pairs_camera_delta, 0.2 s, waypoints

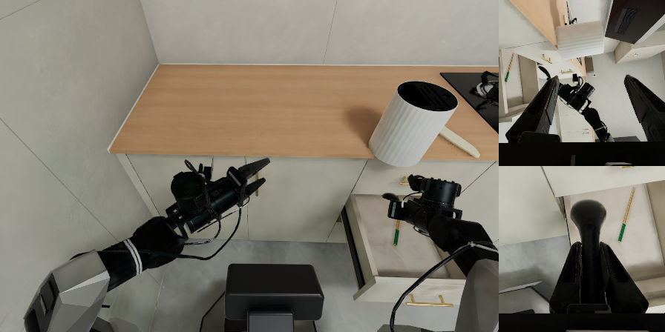R 440 120 718, 14 -4 99, 98 16 -13, 22. L 30 15 552, 79 -46 40, 7 -58 -81, 74. Camera 753, -1 -66 -75

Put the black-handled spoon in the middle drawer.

R: position x=+14 y=+17 z=+17 rotation rx=-2.4 ry=+0.5 rz=+1.4 grip=-22 | L: position x=+0 y=+0 z=+0 grip=+1
